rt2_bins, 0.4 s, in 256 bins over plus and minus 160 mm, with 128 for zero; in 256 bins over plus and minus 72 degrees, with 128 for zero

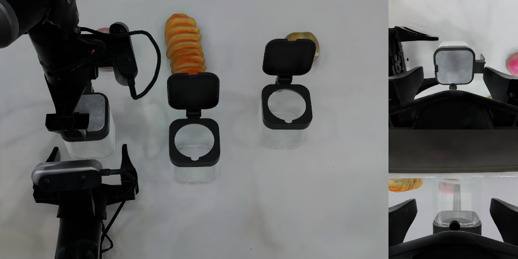R 372 167 41, 97 3 -23, -3 100 1, 98. L 417 175 120, 1 1 -100, 100 5 1, 99. Camera 3 6 749, 51 0 -86, 0 -100 0

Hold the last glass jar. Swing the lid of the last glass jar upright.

0 128 128 128 128 128 128 0 128 128 128 128 128 128 0
